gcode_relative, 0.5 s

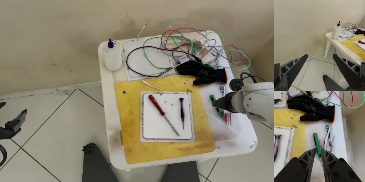R 391 -337 61, 33 -2 -94, 1 -100 3, 16. L 364 410 208, 77 -28 -58, -37 -93 -3, 82. Camera 120 25 846, 40 -3 -92, -6 -100 0

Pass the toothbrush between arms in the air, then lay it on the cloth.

T1 G91 G1 X-11.9 Y-16.5 Z-2.4 A1.7 B-0.5 C-2.1 S15.9
